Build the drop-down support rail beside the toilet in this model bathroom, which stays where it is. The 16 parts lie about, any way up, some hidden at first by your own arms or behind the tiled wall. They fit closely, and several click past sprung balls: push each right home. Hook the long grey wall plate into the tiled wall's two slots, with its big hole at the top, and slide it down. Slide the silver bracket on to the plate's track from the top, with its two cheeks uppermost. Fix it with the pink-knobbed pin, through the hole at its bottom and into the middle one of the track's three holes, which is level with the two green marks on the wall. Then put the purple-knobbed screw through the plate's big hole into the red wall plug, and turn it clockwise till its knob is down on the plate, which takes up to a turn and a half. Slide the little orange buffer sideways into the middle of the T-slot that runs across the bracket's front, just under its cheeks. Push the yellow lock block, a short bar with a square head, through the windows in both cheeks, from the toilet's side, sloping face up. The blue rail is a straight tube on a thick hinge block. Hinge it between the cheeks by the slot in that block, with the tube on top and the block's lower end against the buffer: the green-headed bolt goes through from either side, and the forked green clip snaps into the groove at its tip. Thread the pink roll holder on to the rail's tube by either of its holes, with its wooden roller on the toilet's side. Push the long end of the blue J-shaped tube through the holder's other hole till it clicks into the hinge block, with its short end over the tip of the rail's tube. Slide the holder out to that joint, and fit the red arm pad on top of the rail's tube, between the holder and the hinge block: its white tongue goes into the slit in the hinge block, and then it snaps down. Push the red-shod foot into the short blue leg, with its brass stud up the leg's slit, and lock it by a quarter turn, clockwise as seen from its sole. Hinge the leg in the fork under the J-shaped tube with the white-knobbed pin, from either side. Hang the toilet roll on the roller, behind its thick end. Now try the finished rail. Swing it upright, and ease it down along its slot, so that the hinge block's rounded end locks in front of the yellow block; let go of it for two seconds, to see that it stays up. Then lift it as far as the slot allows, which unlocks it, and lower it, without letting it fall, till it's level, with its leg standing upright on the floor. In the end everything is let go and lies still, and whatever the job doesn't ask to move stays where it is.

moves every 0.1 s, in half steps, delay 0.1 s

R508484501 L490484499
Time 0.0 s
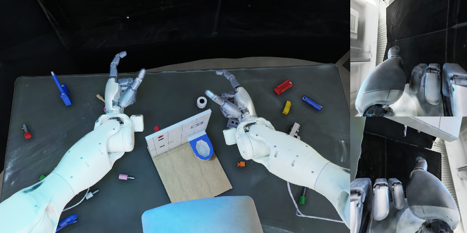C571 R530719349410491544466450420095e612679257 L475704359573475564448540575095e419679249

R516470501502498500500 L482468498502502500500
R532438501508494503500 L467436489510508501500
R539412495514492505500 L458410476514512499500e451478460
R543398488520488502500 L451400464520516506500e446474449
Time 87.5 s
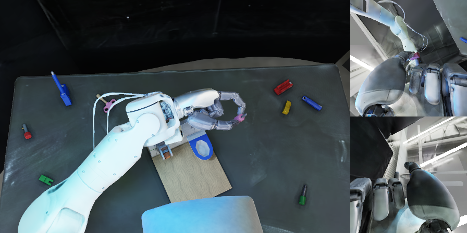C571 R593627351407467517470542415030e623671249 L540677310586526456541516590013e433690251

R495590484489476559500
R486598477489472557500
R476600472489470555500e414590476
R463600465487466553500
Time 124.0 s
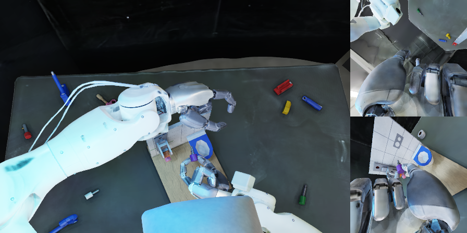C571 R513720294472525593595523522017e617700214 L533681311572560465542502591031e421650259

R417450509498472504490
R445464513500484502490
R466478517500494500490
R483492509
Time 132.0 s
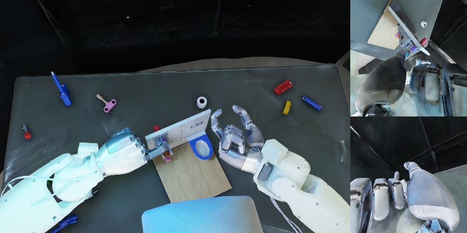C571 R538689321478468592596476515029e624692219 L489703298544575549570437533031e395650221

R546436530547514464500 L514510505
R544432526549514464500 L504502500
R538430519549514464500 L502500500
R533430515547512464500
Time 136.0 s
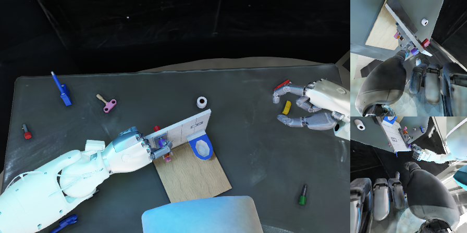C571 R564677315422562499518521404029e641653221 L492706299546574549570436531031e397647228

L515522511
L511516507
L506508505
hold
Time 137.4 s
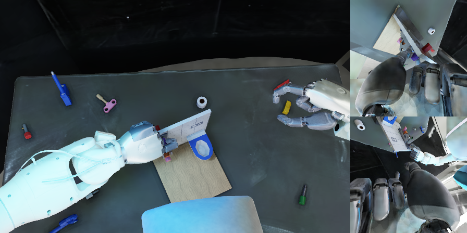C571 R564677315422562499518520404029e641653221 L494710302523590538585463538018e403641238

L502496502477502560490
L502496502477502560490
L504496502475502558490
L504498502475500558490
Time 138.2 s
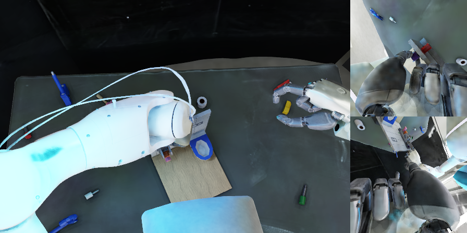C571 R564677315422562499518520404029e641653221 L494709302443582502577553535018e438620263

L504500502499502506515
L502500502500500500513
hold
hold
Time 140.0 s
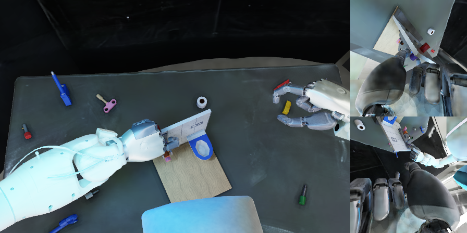C571 R564677315422562499518520404029e641653221 L494710303531585542581453535028e403637239

L498502498513498471470
L498504498503500494470
L500498500500500500483
L500498500500500500483
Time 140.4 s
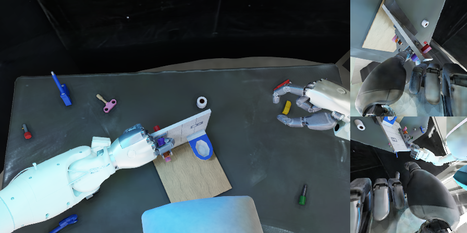C571 R564677315422562499518520404029e641653221 L494710302546575549571436531019e401643236

L500498500500500500484
L500498502493500515490
L500498502485500533490
L502496502480500548490
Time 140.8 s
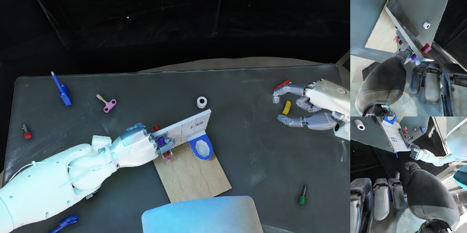C571 R564677315422562499518520404029e641653221 L494710302539580545576444534018e402641237

L502496502477500556490
L502496502477502558490
L502496502475502560490e573426561
L502496502475500560490e589428564
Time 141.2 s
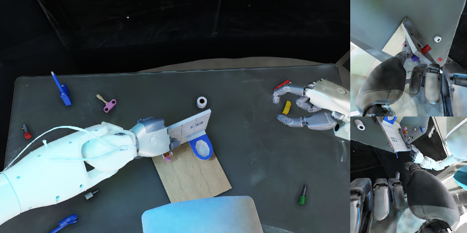C571 R564677315422562499518520404029e641653221 L494710303501596528591487540018e411629246

L504496502477500560490
L504498502477502560490
L504498502475502560490
L504498502480502550490
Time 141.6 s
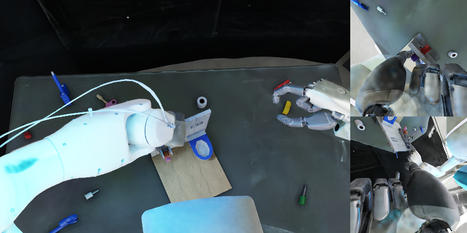C571 R564677315422562499518520404029e641653221 L494710303458590509585536538018e432617258

L506500503484502541490
L504500502492500521515e563486512
L504500502500500504515e524488500
L502498502500500500513
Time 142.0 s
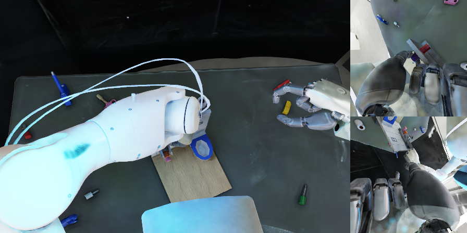C571 R564677315422562499518520404029e641653221 L494710303438578501574558533022e449614263

hold
hold
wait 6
L500500500515500469500
L500500500528500438500
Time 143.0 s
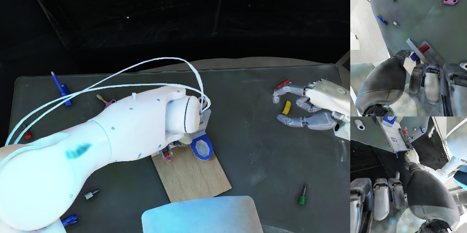C571 R564677315422562499518520404029e641653221 L495710303442581503577554534028e445614262

L496496504535498417500
L498498502540498405500
L496498500541498403500
L494498499541498403500
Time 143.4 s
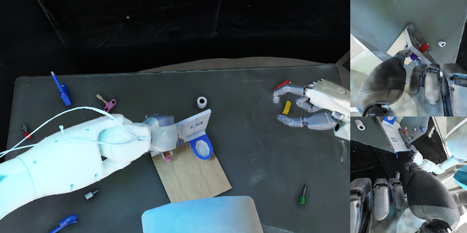C571 R564677315422562499518520404029e641653221 L495710303500596529591488539028e415624249

L494500499533498423500
L494504497523498442500e476556480
L498502498511498471470e494524497
L498502498501498494470
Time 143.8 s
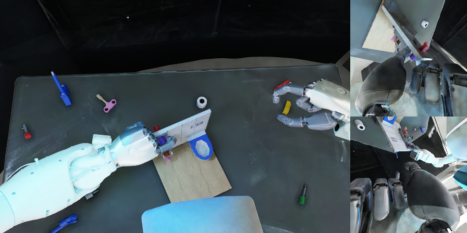C571 R564677315422562499518520404029e641653221 L494710303545575548571437531023e403639239

L500498502502500500484
L500498502502500500484
L500498502500500500484
L500498502495500514490
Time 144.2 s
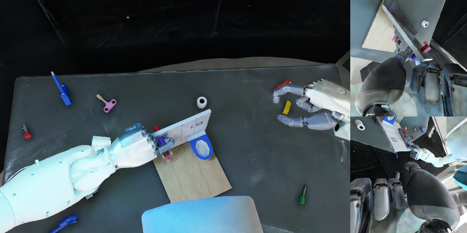C571 R564677315422562499518520404029e641653221 L494710303545575548571437531018e403639239

L500498502488500527490
L500496502482500541490
L500496502480500548490
L500498502480500548490
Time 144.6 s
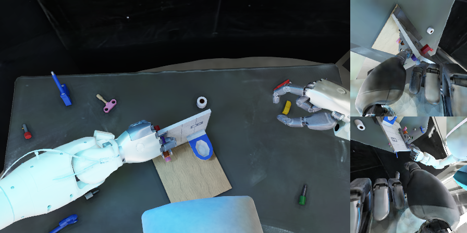C571 R564677315422562499518520404029e641653221 L494710303526588539583459538018e406632241

L502498502480502550490
L502498504480502550490
L502498504480502550490
L502498502480500550490
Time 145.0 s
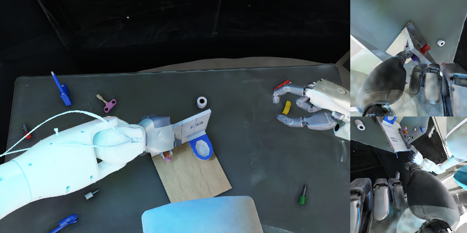C571 R564677315422562499518520404029e641653221 L494710303491597523591499541018e418620250

L500498502480500550490
L500500502480502550490
L500500502479502552490
L500500502484502545490
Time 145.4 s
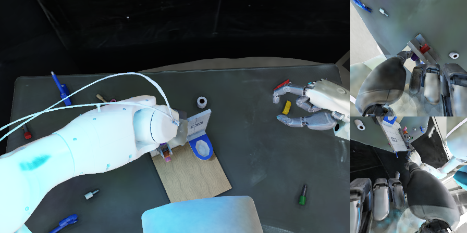C571 R564677315422562499518520404029e641653221 L494710303456589508584539537018e437613258

L500500502487500537490e591488520
L500500502492500519515e555492509
L500500502499500506515
L500500502500500500513
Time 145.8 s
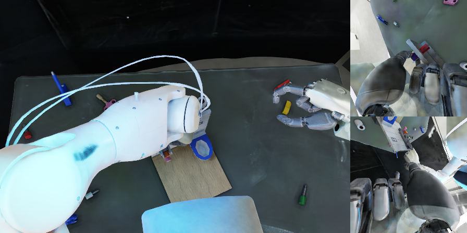C571 R564677315422562499518520404029e641653221 L494710303438579501574558533023e452611262

hold
hold
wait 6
L500500500512500473500
L500500498525500444500
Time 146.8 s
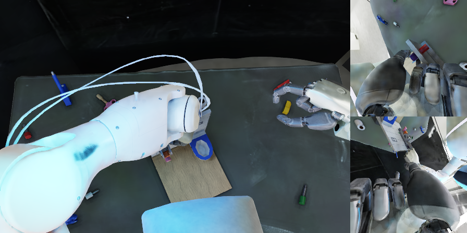C571 R564677315422562499518520404029e641653221 L494710303441581503577554534028e449611261

L496496502533498427500
L496496502535498419500
L498496502528498432500
L496498500521498448500
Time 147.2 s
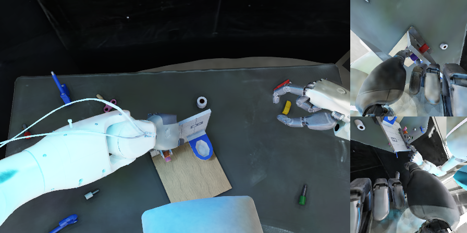C571 R564677315422562499518520404029e641653221 L494710303489596524592500540028e422616251

L498500500510498473470
L498500500503498494470
L500498500500500500484
L500498500500500500484
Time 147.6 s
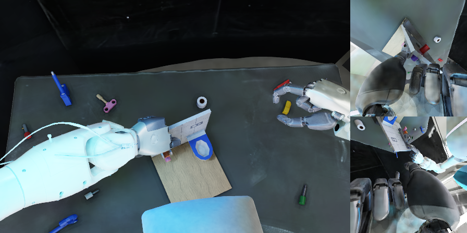C571 R564677315422562499518520404029e641653221 L494710303506595531590482540018e414621247

L500498500500500500484
L500498500495500514490
L500498502490500525490
L500500502485500537490
L502500502482500543490
L502498502480500544490
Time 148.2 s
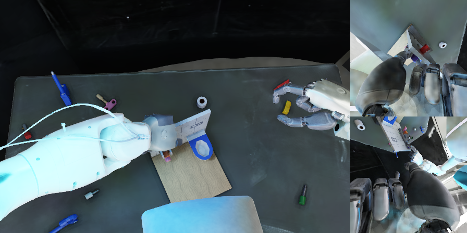C571 R564677315422562499518520404029e641653221 L494710303485597522591505540018e423616251

L502496502480500544490
L502496502482500545490
L502498502482500547490
L502498502485500539490e594486522
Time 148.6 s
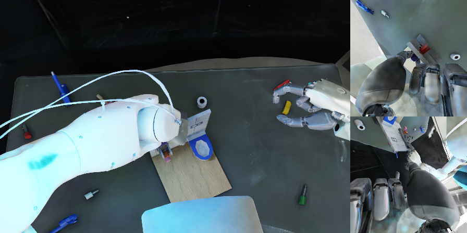C571 R564677315422562499518520404029e641653221 L494710303454588507583541537017e440611259

L502500502489502531490e581492515
L502500502494502518515
L502500502500500504515
L502498502500498500512
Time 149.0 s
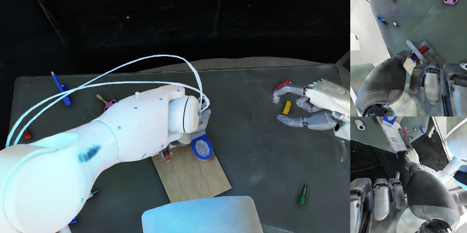C571 R564677315422562499518520404029e641653221 L494710303438579501575558533022e454609262

hold
hold
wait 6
R518500506502502496500 L506494501
R533500509503504494500 L510486499
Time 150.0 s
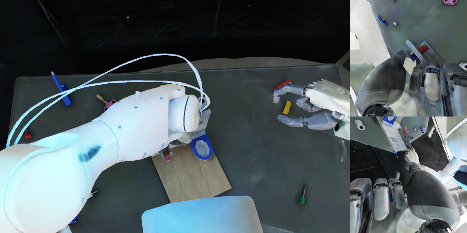C571 R565677315422563499518521404029e641652221 L494709304438579501574558533028e454609262

R557528519507506485500 L520474498
R574558527510508475500 L528464498
R572582522509508471500 L530468497500502496500
R565594518509508469500 L529474490499502492500
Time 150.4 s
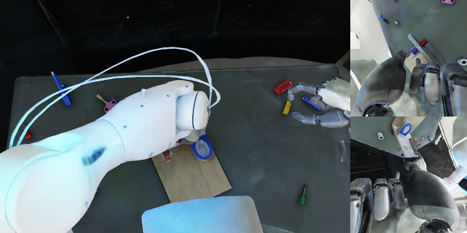C571 R578685319432573507516524404029e641651220 L499704303439579501575558533028e456608261

R553602511509504467500 L557482469490500479500
R546608506509500467500 L584488453483500466500
R534612501509496467500 L595488444480498458500
R526614496509492465500 L598484440476498454500
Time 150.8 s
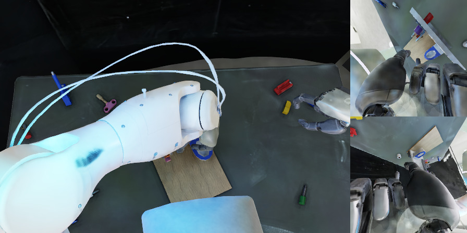C571 R589708322453587514521526406029e640655221 L513700296455589493585545528028e453609261

R515612493509484465500 L591470446472494449500
R505608490511480465500 L582460453472492447500
R497594492511474463500 L565446470475488446500
R495584492511470463500 L550436482474484448500
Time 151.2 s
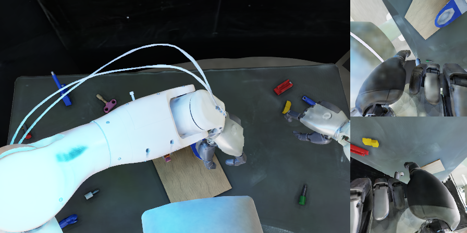C571 R593732320477596517540525412029e638662224 L532692285492596473595515527028e445616263

R498566500515466465500 L526430504476478450500e428552496
R504554502515462463500e489508529 L506426519476474450500e423558489
R517534516515462461500e494470550 L477428538478468452500
R529514531518462459500 L455434552480466454500
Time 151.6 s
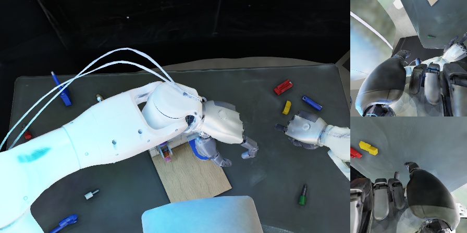C571 R593746320500597524568518429029e636666230 L536676286534585459589485543028e431626261

R543494558518460455500 L430446562481462460500
R557482581519452447500e449382624 L412458565485460467500
R547492603518458455500e428412632 L400472564488460473500e421548437
R536504618515466465500e410446631 L395484557488462479500e431548436
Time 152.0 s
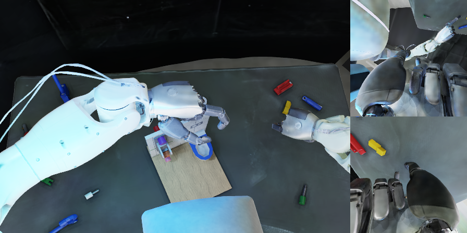C571 R595750326512594532584507446029e631656244 L521665299566565464567470568028e414634251

R520508592510480479500e421476597 L387496548489462485500
R489516537502494496500 L386500542493462489500
R494518503 L382506536495464493500
R496504502 L381510528494464497500
